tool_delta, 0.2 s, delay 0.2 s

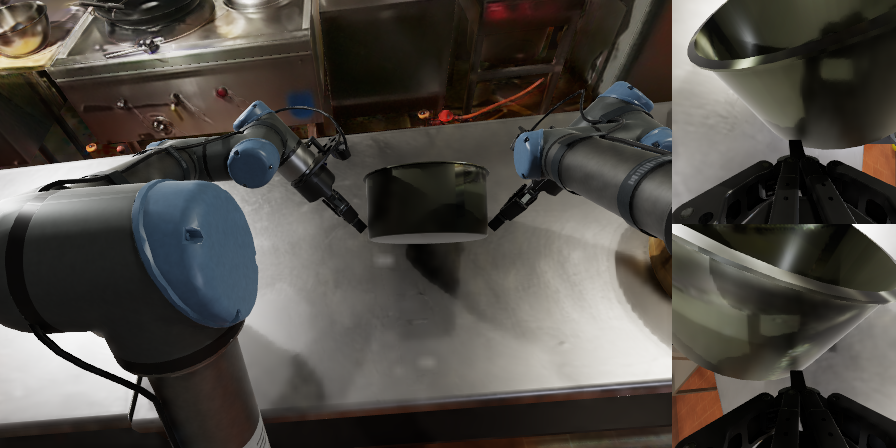R 252 707 538, -63 75 -21, 41 55 73, 0. L -22 705 553, 60 76 -27, 33 -54 -77, 0. Camera 827, -8 78 62, 99 10 0

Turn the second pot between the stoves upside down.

R511507496501500500501 L511493496499500500499
